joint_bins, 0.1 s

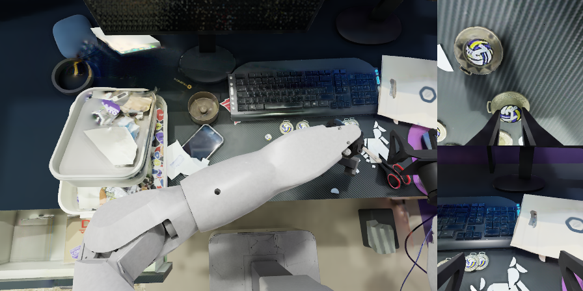R joints 30 -3 -3 127 -3 -26 1, 451 -250 135, 94 -1 -33, -1 -100 0, 89. L joints 40 28 -75 -101 -42 43 86, 425 -28 17, 1 -1 -100, -91 42 -1, 20. Camera 302 230 714, 23 -4 -97, -4 -100 3

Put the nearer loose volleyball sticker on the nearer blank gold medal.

128 128 128 128 128 128 128 253 128 128 128 129 128 128 128 53
